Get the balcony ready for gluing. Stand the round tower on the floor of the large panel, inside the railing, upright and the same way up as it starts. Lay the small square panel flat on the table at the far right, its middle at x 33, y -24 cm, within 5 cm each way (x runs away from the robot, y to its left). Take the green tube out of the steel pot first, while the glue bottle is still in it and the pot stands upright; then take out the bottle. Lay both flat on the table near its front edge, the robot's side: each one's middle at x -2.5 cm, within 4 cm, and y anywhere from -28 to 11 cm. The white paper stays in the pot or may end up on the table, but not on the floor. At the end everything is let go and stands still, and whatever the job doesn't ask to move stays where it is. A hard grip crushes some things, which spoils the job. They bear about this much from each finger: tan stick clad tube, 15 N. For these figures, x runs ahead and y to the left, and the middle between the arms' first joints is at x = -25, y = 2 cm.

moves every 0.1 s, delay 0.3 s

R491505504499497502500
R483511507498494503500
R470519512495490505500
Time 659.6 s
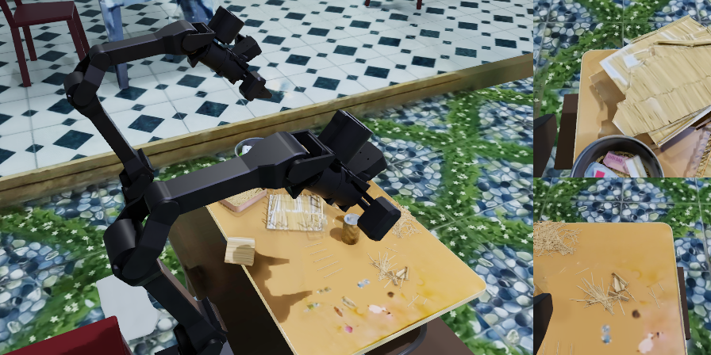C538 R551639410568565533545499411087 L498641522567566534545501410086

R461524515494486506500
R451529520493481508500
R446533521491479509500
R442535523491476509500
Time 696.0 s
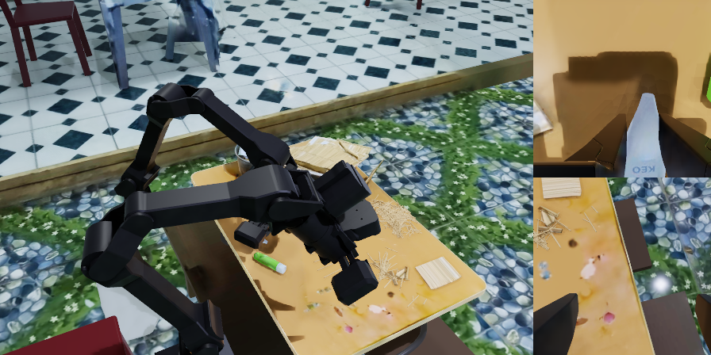C538 R543654385561578512521499402060 L497705452492600505455501411014

L499502500
hold
hold
L500500500500500500520
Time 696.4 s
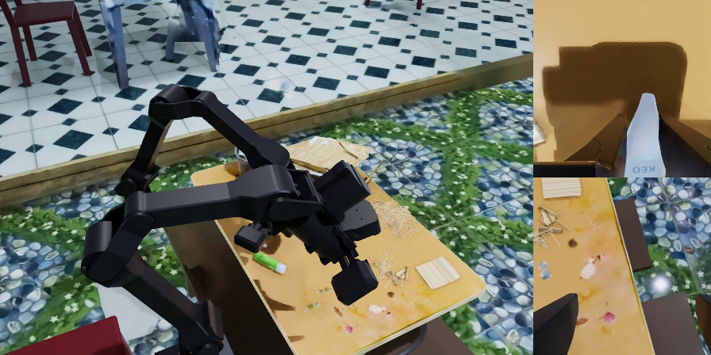C538 R543654385561578512521499402060 L497708452491599505455501411014

L500501500501500500520
L500500500500500500512
hold
hold
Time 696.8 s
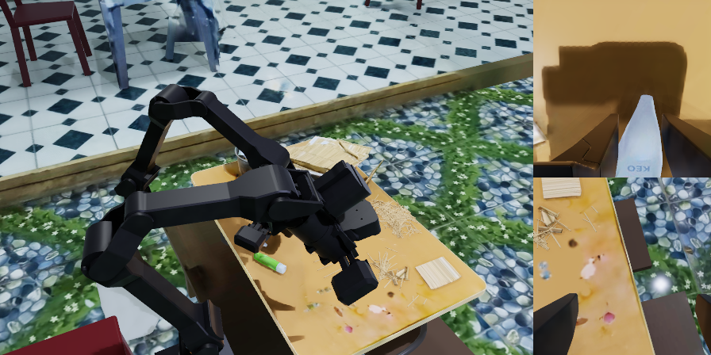C538 R543654385561578512521499402060 L497708452491599505455501411036

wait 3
L500489500
L500477500
L498460505500499500500
L495449510500498500500
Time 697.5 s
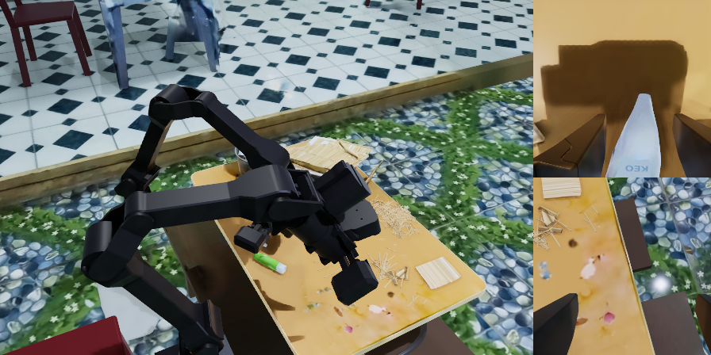C538 R543654385561578512521499402060 L498707451492600505455501411034

L487449526496494493506
L479454539492491486506
L474464551492486481512
L471469556492483480508
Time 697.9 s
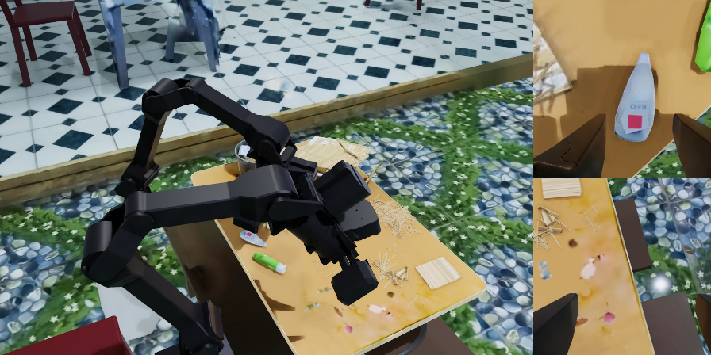C538 R543654385561578512521499402060 L495688456494600503458501409036

L471475554494482482511
L474476549496482484506
L479481540498485486508
L483484534500486488500
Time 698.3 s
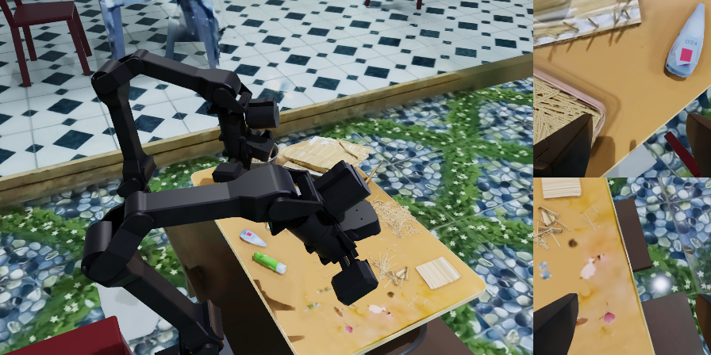C538 R543654385561578512521499402060 L484675477521598495480499402050

L488489523500490492505
L491491517500492494500
L496496508500496497500
L499499502
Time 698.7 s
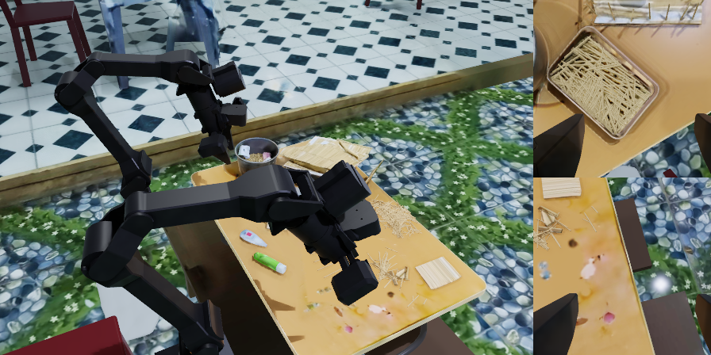C538 R543654385561578512521499402060 L477669491537593500499500400057

hold
hold
hold
hold
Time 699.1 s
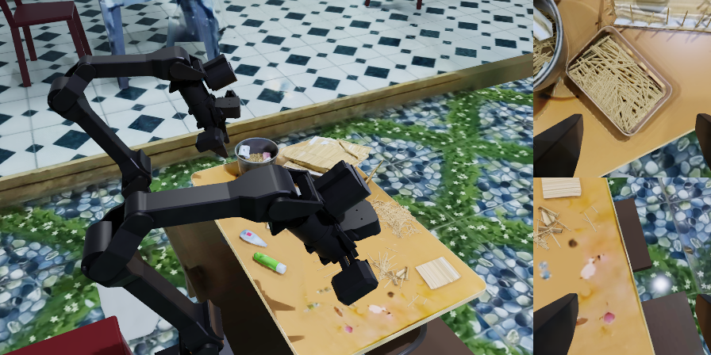C538 R543654385561578512521499402060 L475668492540592501503500400058

hold
hold
hold
hold
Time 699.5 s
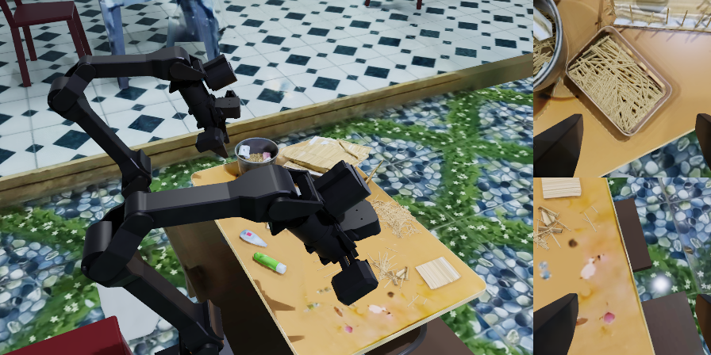C538 R543654385561578512521499402060 L475668492540592501503500400058

hold
hold
hold
hold
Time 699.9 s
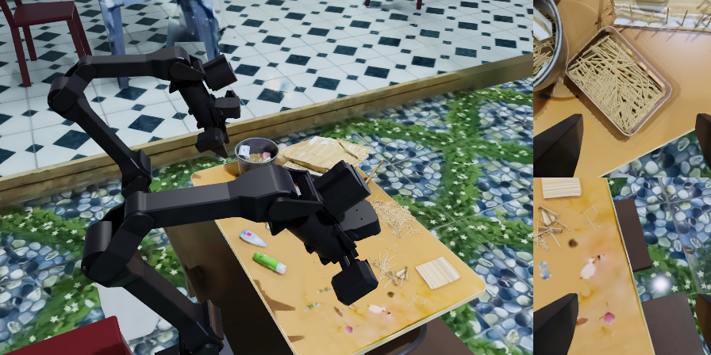C538 R543654385561578512521499402060 L475668492540592501503500400058

hold
hold
hold
hold
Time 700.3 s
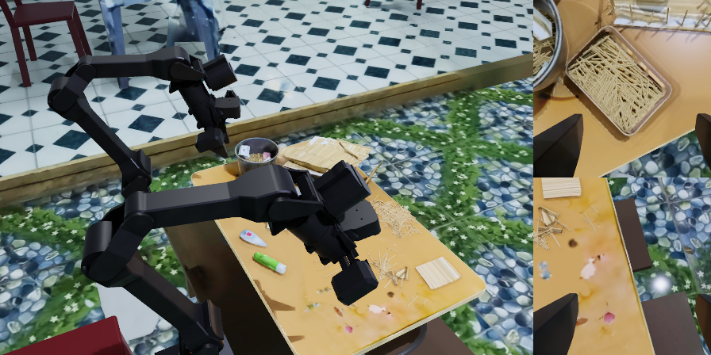C538 R543654385561578512521499402060 L475668492540592501503500400058

done
